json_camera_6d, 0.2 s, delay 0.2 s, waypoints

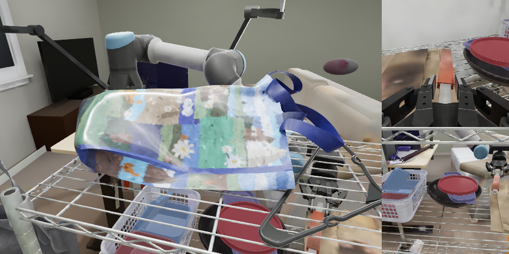R 373 236 668, -47 62 -63, -86 -14 49, 29. Camera 559, 0 -92 -39
{"arm": {"position": [0.373, 0.236, 0.668], "rotation": [-0.214, -0.772, -0.599, -0.858, -0.144, 0.492], "gripper": 0.029}}

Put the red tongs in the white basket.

{"arm": {"position": [0.377, 0.226, 0.667], "rotation": [-0.225, -0.766, -0.602, -0.861, -0.132, 0.490], "gripper": 0.000}}
